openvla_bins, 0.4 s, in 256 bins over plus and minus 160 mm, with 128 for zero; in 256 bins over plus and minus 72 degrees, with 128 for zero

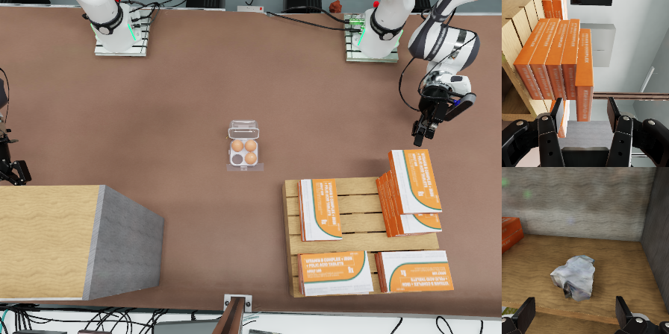R -660 97 804, 16 98 8, -98 17 -6, 88. L 512 -82 894, -39 87 -30, 3 -31 -95, 56. Camera 1040, 0 -32 -95

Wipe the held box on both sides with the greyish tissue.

127 128 128 128 128 128 255 128 128 127 128 128 128 163
